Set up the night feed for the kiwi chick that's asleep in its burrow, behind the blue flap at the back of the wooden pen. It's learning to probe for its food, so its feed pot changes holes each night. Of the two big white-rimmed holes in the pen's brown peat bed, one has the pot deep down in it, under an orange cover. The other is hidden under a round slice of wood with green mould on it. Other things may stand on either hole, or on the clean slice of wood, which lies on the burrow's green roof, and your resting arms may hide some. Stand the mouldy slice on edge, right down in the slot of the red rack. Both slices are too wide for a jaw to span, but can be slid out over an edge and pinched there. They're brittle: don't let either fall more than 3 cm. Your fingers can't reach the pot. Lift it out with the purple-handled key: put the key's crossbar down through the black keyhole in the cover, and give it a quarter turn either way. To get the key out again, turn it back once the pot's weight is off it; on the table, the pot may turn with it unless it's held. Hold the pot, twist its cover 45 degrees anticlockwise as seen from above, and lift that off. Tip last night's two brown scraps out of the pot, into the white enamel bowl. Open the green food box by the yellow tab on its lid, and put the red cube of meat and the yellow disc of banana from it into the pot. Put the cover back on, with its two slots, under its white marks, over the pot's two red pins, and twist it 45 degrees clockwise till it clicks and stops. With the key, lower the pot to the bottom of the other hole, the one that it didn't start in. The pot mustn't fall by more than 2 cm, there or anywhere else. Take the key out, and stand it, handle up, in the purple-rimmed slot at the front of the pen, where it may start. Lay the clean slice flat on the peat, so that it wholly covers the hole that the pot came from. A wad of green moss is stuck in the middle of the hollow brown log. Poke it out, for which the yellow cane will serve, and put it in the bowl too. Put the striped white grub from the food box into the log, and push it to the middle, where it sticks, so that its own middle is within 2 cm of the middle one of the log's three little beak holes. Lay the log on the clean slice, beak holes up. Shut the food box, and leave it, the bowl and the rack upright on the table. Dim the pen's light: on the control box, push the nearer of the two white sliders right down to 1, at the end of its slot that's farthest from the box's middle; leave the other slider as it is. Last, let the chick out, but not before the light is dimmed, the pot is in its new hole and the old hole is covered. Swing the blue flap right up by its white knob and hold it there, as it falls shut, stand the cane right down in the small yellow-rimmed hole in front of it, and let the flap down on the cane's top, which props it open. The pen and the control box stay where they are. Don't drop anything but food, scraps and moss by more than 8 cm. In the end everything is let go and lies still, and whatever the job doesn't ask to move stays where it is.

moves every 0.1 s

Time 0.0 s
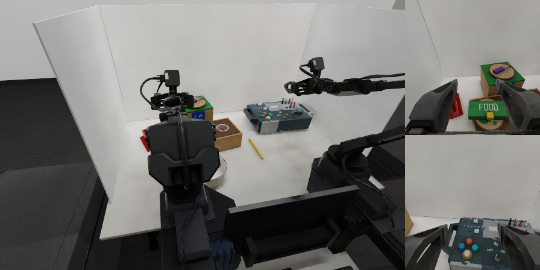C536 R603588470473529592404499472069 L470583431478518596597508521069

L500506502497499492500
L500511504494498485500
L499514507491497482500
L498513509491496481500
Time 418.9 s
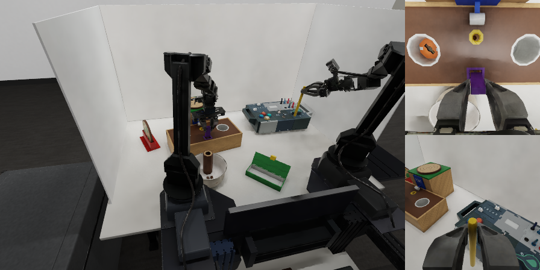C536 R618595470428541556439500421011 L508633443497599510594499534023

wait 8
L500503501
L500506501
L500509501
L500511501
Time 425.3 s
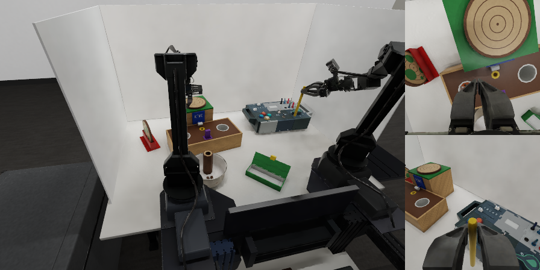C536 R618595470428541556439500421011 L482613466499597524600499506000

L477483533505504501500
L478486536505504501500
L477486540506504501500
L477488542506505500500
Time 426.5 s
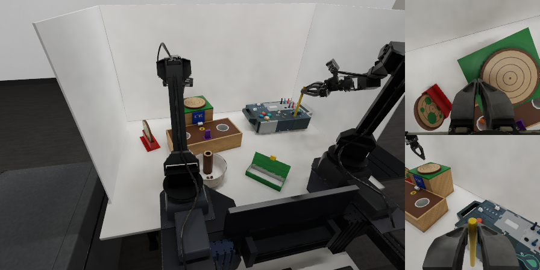C536 R618595470428541556439500421011 L472613494502595532600501492000

L495491509503500500500
L495489506503500501500
L495489504503500501500
L495488504503500501500
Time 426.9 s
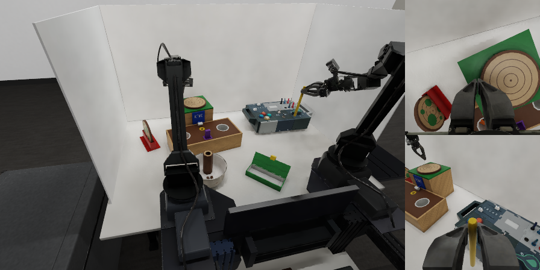C536 R618595470428541556439500421011 L472614495502595533600501492000

L495491502
L496493501502500500500
L496495499501499500500
L496498497
L496499496500499500500
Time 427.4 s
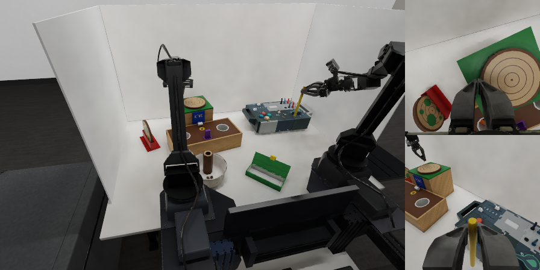C536 R618595470428541556439500421011 L472615494502595531600501491000

L496496498
L496493500
L496491501
L496490501
L496490501
L496490501
L496490502
L496490502
L496490502
L496491502
L496490502
L496490502
L496490502
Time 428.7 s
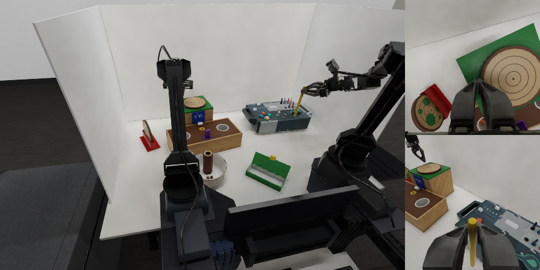C536 R618595470428541556439500421011 L472616493502595531600500492000

L496491501
L497492502
L498494501
L500496501
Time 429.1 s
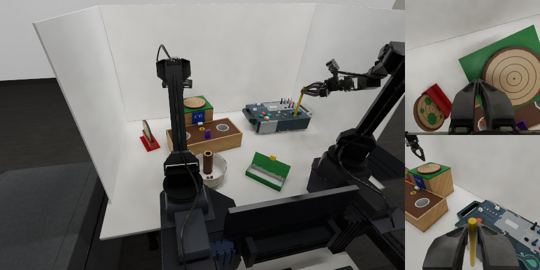C536 R618595470428541556439500421011 L471615493502595531600501492000

L500496501
L500495501
L500496501
L500497501
L500497501
L500497501
L500497501
L500497501
L500497501
L500498500
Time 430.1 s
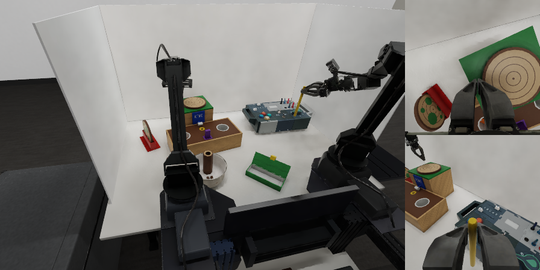C536 R618595470428541556439500421011 L471614493502595532600501492000

hold
hold
hold
hold
L500506500
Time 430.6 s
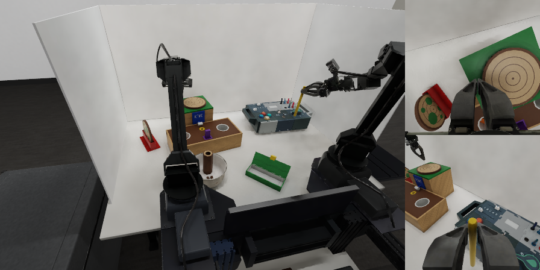C536 R618595470428541556439500421011 L471614494502595532600501492000

L500511500
L500514499
L500516498
L500516497
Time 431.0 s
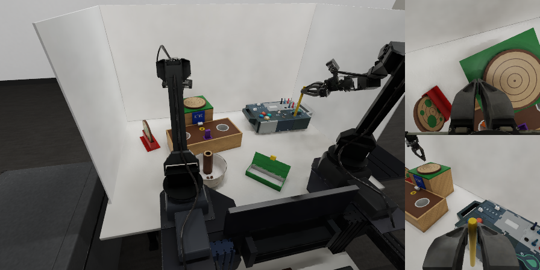C536 R618595470428541556439500421011 L471615494501594534600501492000

L500517497
L500519497
L499519497
L499519497497501499500
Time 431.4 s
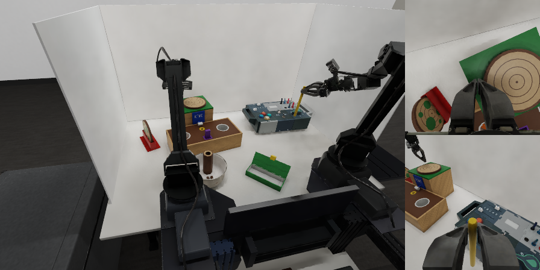C536 R618595470428541556439500421011 L471617494501594535600501493000

L500518497496501499500
L500515496497501500500
L501513497
L501512497
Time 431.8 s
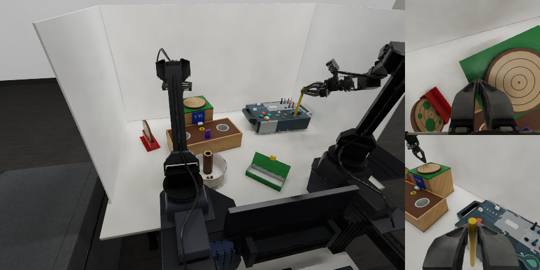C536 R618595470428541556439500421011 L471618494502594534600501492000

L501511497
L501512497
L501512497
L501512497497500500500
L501512497497500500500
L501512497497501500500
L501512497497501499500
L501511497
L501511497
L500511497
